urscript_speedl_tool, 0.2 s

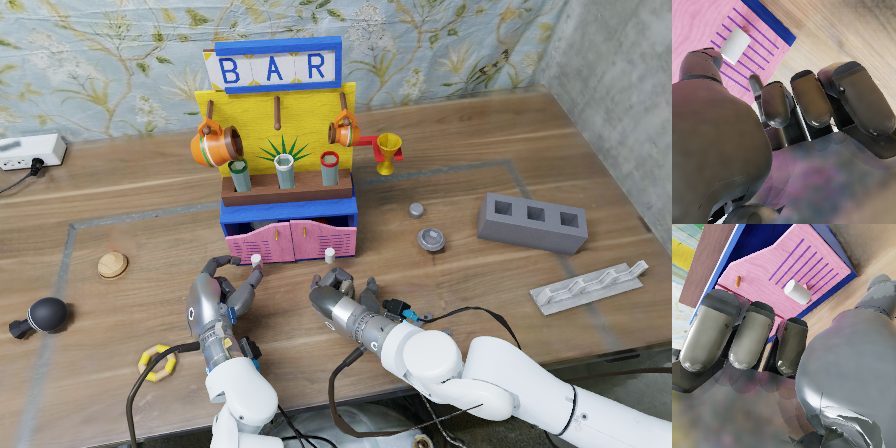R 19 721 393, 13 24 96, 99 -7 -11, 87, tips -67 -111 235, -68 -219 235, -22 -139 139, -2 -145 133, 13 -153 127. L -165 704 401, 44 50 75, -89 17 42, 33, tips -53 149 218, -54 194 219, -21 150 135, -3 156 125, 14 163 110. Camera 793, 0 82 58, 100 0 0

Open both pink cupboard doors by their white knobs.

speedl(in_tool([0.021, -0.045, 0.019, 0.06, 0.43, -0.17]), a=5) # right
rq_move(12) # right
set_thumb([0.000, 0.000, 0.000]) # right
set_index([0.000, 0.000, 0.000]) # right
set_middle([0.000, 0.000, 0.000]) # right
set_ring([0.000, 0.000, 0.000]) # right
set_little([0.000, 0.000, 0.000]) # right
speedl(in_tool([0.000, 0.000, 0.000, 0.00, 0.00, 0.00]), a=5) # left
rq_move(168) # left
set_thumb([0.000, 0.000, 0.000]) # left
set_index([0.000, 0.000, 0.000]) # left
set_middle([0.000, 0.000, 0.000]) # left
set_ring([0.000, 0.000, 0.000]) # left
set_little([0.000, 0.000, 0.000]) # left
